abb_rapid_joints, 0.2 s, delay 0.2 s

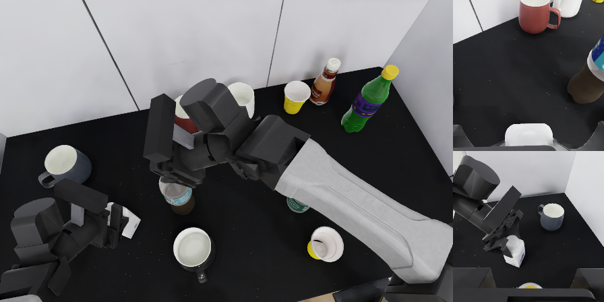R joints 36 111 111 -39 -31 -22, 372 53 239, 24 81 -54, 96 -29 -1, 27. L joints -7 86 52 -11 23 22, 367 208 85, 60 -47 -65, -62 -79 0, 50. Camera 152 1 749, 41 -12 -90, -28 -96 0
T_ROB_R: MoveAbsJ [35.8,111.3,111.3,-39.4,-30.9,-22.4], vmax, fine, tool0;
T_ROB_R: g_MoveTo 27.5;
T_ROB_L: MoveAbsJ [-6.9,85.8,51.9,-11.2,23.5,21.7], vmax, fine, tool0;
T_ROB_L: g_MoveTo 50.4;

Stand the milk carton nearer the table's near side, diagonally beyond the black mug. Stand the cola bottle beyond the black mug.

T_ROB_R: MoveAbsJ [35.9,112.2,111.6,-39.7,-30.8,-22.1], vmax, fine, tool0;
T_ROB_R: g_MoveTo 0.0;
T_ROB_L: MoveAbsJ [-7.1,86.5,52.3,-12.1,23.4,21.7], vmax, fine, tool0;
T_ROB_L: g_MoveTo 9.5;
